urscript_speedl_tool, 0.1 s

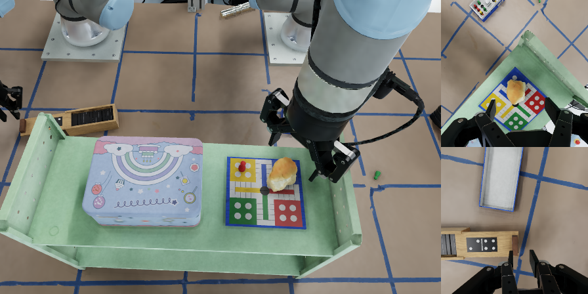R -514 718 484, 1 100 0, -97 0 -23, 30. L 136 451 235, 0 100 0, 68 0 -74, 81. Camera 807, 4 87 49, 100 -5 0

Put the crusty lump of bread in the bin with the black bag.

speedl(in_tool([0.000, 0.000, 0.000, 0.00, 0.00, 0.00]), a=5) # right
rq_move(169) # right
speedl(in_tool([-0.004, -0.005, 0.107, 0.00, 0.00, 0.07]), a=5) # left
rq_move(21) # left
